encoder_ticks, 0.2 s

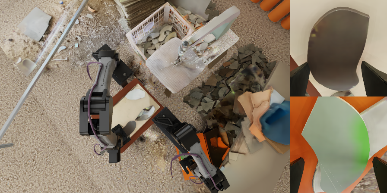R joints -96 205 109 12 0 4, -29 -512 -477, -1 -10 -99, -98 18 -1, 87. L joints -131 151 82 -24 2 55, -218 -59 -188, 2 6 -100, 10 99 6, 65. Camera -91 -108 747, 12 13 -98, 74 -68 0
950,4379,3287,2185,2050,2089,87,558,3761,2980,1770,2068,2673,65

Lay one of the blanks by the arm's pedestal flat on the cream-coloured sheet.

948,4378,3287,2184,2048,2082,87,566,3762,2991,1780,2071,2675,24
